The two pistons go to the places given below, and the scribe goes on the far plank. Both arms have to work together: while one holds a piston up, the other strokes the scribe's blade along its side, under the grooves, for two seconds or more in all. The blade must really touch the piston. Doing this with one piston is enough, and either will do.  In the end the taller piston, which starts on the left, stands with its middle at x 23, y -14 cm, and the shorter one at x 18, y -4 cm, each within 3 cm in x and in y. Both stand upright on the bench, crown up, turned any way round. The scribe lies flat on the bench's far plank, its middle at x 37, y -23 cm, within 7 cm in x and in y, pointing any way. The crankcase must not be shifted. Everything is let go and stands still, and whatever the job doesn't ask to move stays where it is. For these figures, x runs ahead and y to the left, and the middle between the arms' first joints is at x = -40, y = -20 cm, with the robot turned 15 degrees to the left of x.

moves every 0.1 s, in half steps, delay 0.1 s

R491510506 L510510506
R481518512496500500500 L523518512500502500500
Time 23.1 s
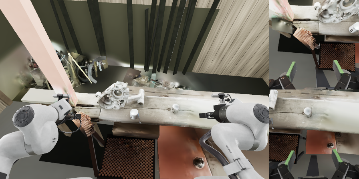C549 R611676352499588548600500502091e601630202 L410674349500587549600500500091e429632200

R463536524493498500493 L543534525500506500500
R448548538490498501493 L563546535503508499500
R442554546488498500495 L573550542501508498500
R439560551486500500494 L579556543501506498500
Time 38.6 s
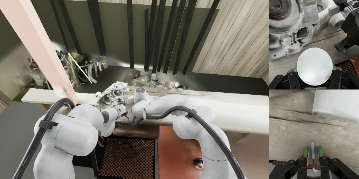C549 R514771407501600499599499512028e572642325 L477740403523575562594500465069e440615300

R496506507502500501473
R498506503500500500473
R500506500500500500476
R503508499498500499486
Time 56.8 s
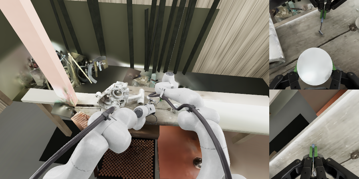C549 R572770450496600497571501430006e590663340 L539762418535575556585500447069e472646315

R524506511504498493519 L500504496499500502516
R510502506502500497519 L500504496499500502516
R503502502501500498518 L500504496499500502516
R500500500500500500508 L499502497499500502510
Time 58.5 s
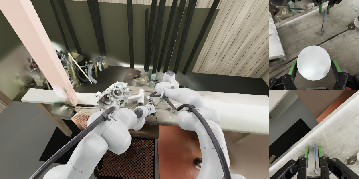C549 R576767454500600501571501430029e590662340 L538759416534576556585500447085e471643313

R515384462501490498508 L403434422500498500500
R523412448502486497506 L395444433
R534448424504480493511 L390456449500498500500
R540470414507476493512 L391464459
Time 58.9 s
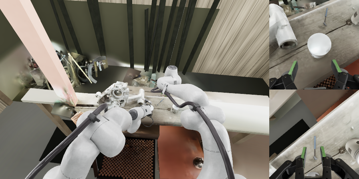C549 R577751453501600504574502433040e591652336 L527751407533576556586500449085e465631308

R544482405510472492509 L394468466503500499500
R537486412507476493500 L421474471
R537484408509476494512 L423476472504498498500
R538482406510474495512 L424478471502498497500
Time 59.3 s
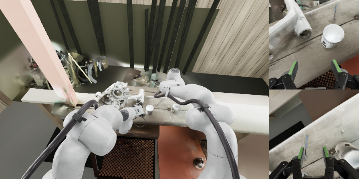C549 R582750447504599510582502443052e592641330 L511747405531577556587500451085e456625306

R542482401512470493509 L416478472502496497500
R535482411509476494500 L430480477
R534480410510476495512 L426478479504492498500
R534480410512474493512 L425480476502490497500
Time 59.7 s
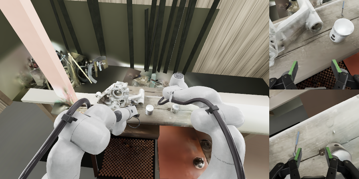C549 R588749439506599516588502453064e594632323 L499746403529577557589500454085e450621305

R537480405514470492509 L416480475502488497500
R531482413510476495500 L429482478504490498500
R531482413510476495512 L426482482504490498500
R530480419510476495512 L431482482504490498500
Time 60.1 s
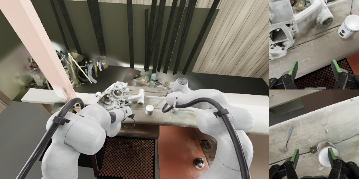C549 R592749431507597523593502464076e596625317 L488745401525577559592500460085e446619303

R527482425510476495509 L435482483504492498500
R524482428508480495500 L440482486504492498500
R520484435507482497500 L451482488504494498500
R515484446507486497500 L465484487504496498500
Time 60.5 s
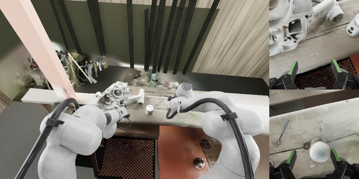C549 R596748425507596528597501474086e598621312 L479745400522577560594500465085e443617301

R511484453506488499505 L473484490505498496500
R508486458504490498505 L479484492505498496500
R509486460504490498500 L479486492505498496500
R507488462504492498500 L478486493
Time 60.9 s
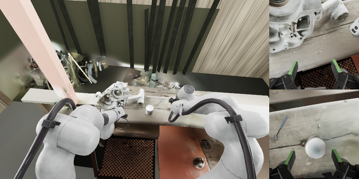C549 R598747422506595531598501479091e599619309 L474744399521577560595500467085e441616300

R510488461504492498500 L480486494
R510488461504492498500 L480486494506500499500
R510488466503492499500 L484484495
R508488469503494499500 L492486495
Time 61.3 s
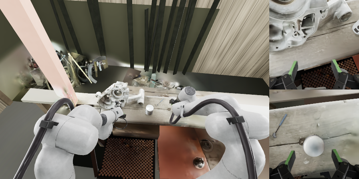C549 R599747420506594532598500481091e599618308 L471744399520577560595500469085e440616300

R503488473 L496486495
R499488476 L498486496
R499488476 L499486497
R499488476 L499486497
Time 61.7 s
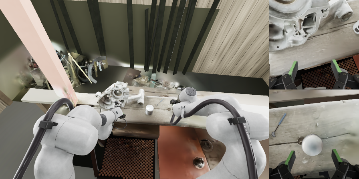C549 R600747419506594533598500483091e600617307 L471744398520577561595500469085e440615300

R500490478 L499490497
R499492483 L499492497
R498494492 L498496499
hold
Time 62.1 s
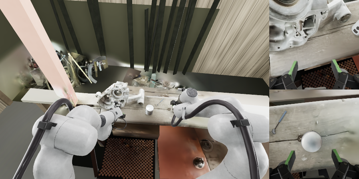C549 R600746416506594533599500484091e600616305 L471742398521576562595500469085e440615299

hold
R500504504
R500506504
R500506504
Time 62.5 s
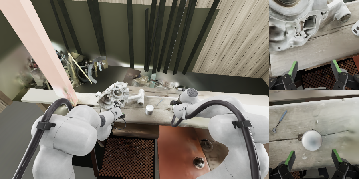C549 R600745415506594534599500484091e600615304 L470742398521575562595500468085e439615299

R500504504
R500506504
R500504504
R500504504
R500504504
R501504506
R501502506
R500500507
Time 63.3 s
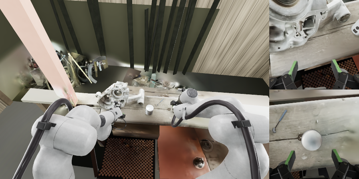C549 R600746415506594533599500484091e600616304 L471742398521575562595500468085e439615299

R501500506
R500500504
hold
hold
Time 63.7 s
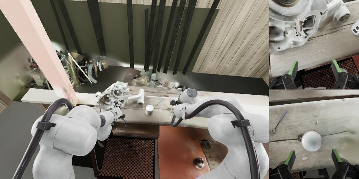C549 R600746416506594533599500484091e600616305 L471742398521575562595500468085e439615299

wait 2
R500514504
R499528509
R498556518
R497578527
R498570525
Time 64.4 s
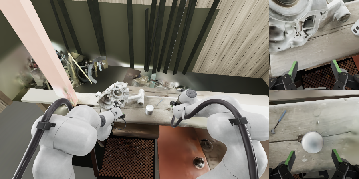C549 R599749417505594534599500485091e600618308 L471742398521575562595500468085e439615299

R502570527
R502566530
R504552527
R502542523
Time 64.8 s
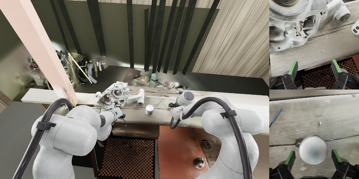C549 R599760420504594533599500485091e600624315 L471742398521575562595500468085e439615299

R501524517
R500510512
R500500507
R501496503
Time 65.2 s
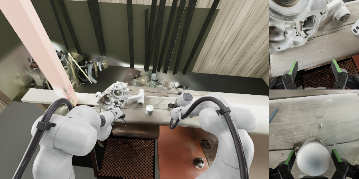C549 R599765422504594533599501485091e600627319 L471742398521575562595500468085e439615299

R502494501
hold
R500496500500502500460
R501498498500502500460
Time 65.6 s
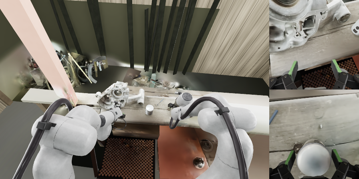C549 R599764422505594533599500484089e599627320 L471742398521575562595500468085e439615299

R501498498500502500460
R501498498500500500460
R499498497500500500460
R499498497500500500460
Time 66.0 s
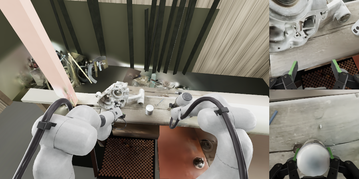C549 R600764423506594534599500483068e599627320 L471742398521575562595500468085e439615299

R499498497500500500460
R499498497500500500460
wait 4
R499484497
R499470497
R499436497
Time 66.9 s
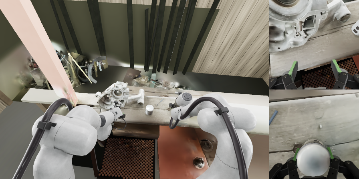C549 R600764423506594534599500483068e599627319 L471742398521575562595500468085e439615299

R500404496
R500378493
R499366487
R498384485
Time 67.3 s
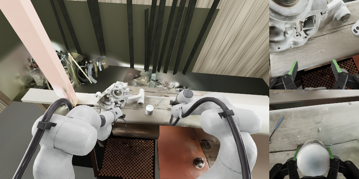C549 R600753424507593535598500483068e599623314 L471742398521575562595500468085e439615299

R500408481
R500446481494498501490
R499476483494496501490
R500492486496496502490
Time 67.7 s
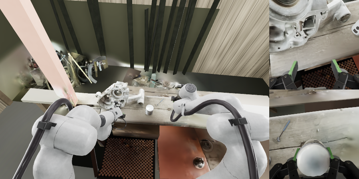C549 R600740424508593535598499481068e600617306 L471742398521575562595500468085e439615299

R499498490496496502490
R500496493496496502490
R499494494496496502490
R500492496
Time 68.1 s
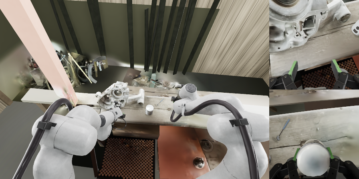C549 R600740423507594534598499482068e600616306 L471742398521575562595500468085e439615299

R499492497
R500494500
hold
hold
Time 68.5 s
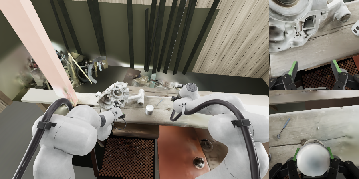C549 R600740422506594533599500483068e600616305 L471742398521575562595500468085e439615299

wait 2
R483502501
R465500499
R437500495
R414500493
